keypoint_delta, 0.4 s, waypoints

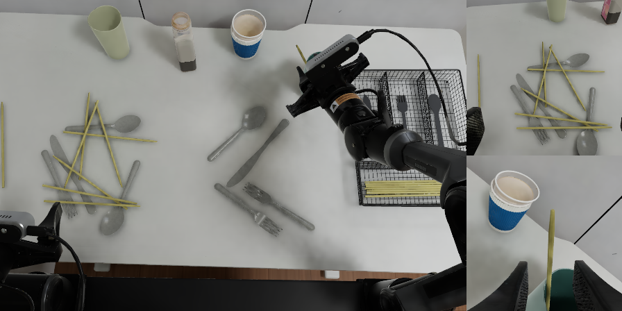R 165 678 426, -27 44 86, 79 -40 46, 32. L -297 578 119, 1 56 83, 100 4 -3, 100. Camera 845, 2 94 33, 100 -2 0

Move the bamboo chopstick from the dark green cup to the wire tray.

R490516530505498503498502499 L500500500
